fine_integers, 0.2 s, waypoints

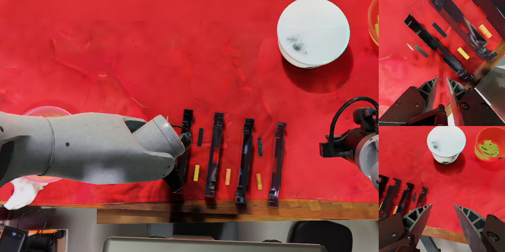R 261 -283 163, 33 5 -94, 15 -99 0, 43. L 201 82 52, 0 -1 -100, -79 -61 1, 18. Camera 98 14 1086, 19 1 -98, 4 -100 0
26112,-28278,16291,-30629,-2340,-5324,4318,20081,8175,5156,28103,-13816,82,1809

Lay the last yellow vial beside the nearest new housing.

26103,-28258,16290,-30639,-2342,-5322,4440,21017,12066,5161,25824,-18026,21,1802
